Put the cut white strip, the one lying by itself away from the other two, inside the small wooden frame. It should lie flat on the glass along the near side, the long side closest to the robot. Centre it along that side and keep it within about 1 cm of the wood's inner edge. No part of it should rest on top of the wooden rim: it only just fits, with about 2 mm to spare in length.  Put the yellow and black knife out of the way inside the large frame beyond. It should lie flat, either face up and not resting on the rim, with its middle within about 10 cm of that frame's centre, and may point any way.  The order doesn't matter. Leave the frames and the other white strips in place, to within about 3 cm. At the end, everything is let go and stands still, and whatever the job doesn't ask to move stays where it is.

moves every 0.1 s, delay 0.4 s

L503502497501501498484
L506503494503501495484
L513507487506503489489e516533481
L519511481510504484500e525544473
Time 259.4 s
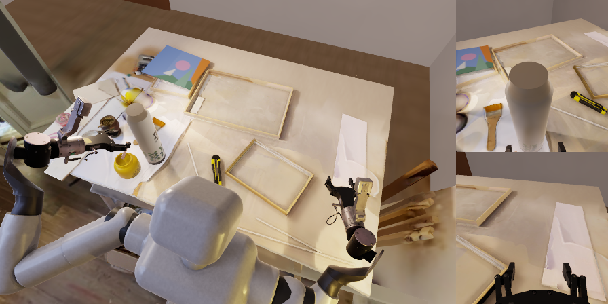C557 R603719364509529595600502490071e556742248 L409688387556559558572499431071e366685277

L527513479512505479500
L532514479513505477500
L541515483511508480500
L548517485510510483500
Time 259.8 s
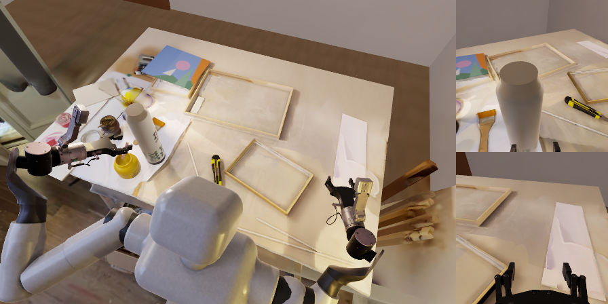C557 R603719364509529595600502490071e556742248 L414691382566546560569496427056e372693271

L557517491508512489500
L561516495506512492500e501512509
L565514500506513494500e490511521
L565514502506514495500
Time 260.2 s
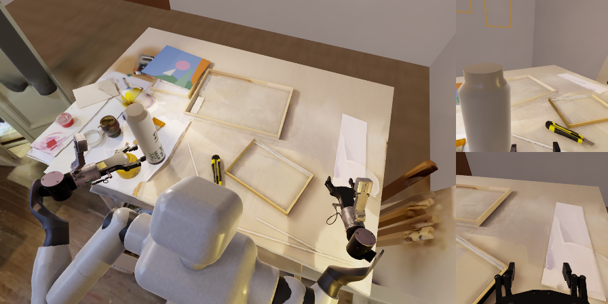C557 R603719364509529595600502490071e556742248 L427696376579519558560492421056e383706262

L565511502507514496500
L564510503508514498500
L559508502512514506500
L553506502516513513500
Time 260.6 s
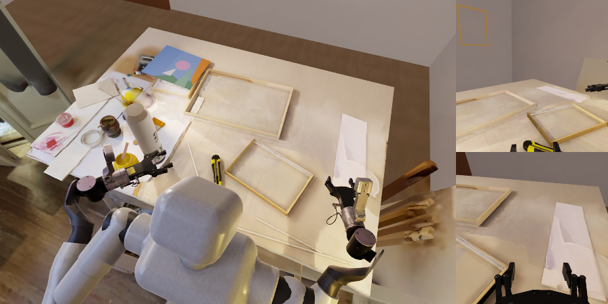C557 R603719364509529595600502490071e556742248 L451703375589505546546495411056e384713267

L549503501518512516500
L547502501518512516500
L542501500518513517500
L536501500519512517500
